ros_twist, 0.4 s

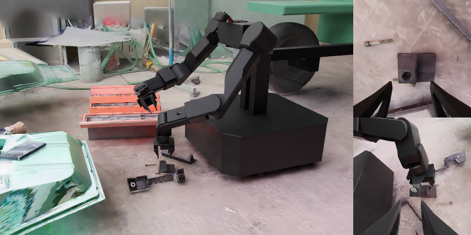R 422 -102 288, -14 88 -46, 89 -9 -44, 29. L 411 39 84, -6 -16 -99, -96 27 1, 56. Camera 943 1687 925, -32 -88 -34, -94 34 0

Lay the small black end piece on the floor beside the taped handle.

right_twist: {linear: {x: 0.001, y: 0.000, z: 0.000}, angular: {x: 0.00, y: 0.00, z: 0.00}}
right_gripper: {position: 0.030}
left_twist: {linear: {x: 0.007, y: -0.007, z: -0.040}, angular: {x: -0.03, y: -0.13, z: -0.01}}
left_gripper: {position: 0.056}
